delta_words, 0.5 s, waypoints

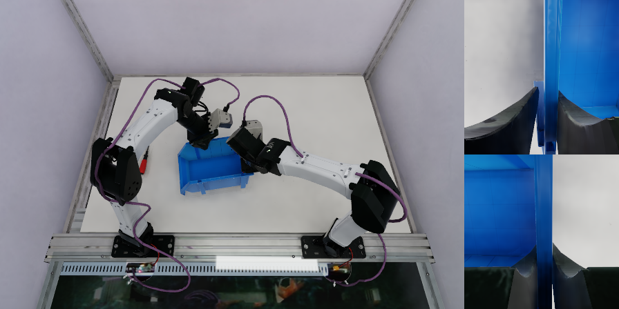R 42 829 424, -14 81 57, 99 6 16, 8. L -100 814 491, 50 87 1, 13 -6 -99, 14. Camera 939, -1 87 49, 100 1 0

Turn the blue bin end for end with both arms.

R left 8 down 14 near 46 tipaway 1 cw 22 tipright 1 close 8 L right 17 down 28 away 2 tipnear 3 cw 22 tipright 1 close 14
